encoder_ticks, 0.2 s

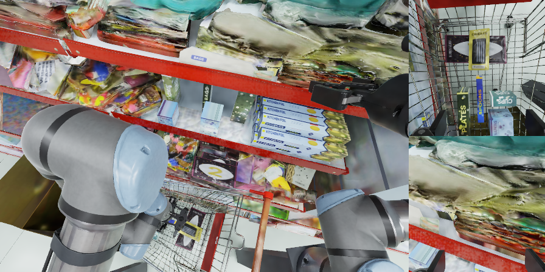R joints -9 -31 -126 -99 34 73, 372 -307 412, 84 0 -54, 2 -100 2, 88. L joints -118 -148 -138 16 86 90, 241 85 -258, -4 -6 -100, -88 47 0, 87. Camera 130 -12 655, 50 -10 -86, -11 -99 5
1951,1691,610,921,2430,2875,88,709,363,483,2226,3029,3074,87

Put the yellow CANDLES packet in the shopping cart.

1951,1691,610,921,2430,2875,88,715,421,453,2198,3031,3081,88
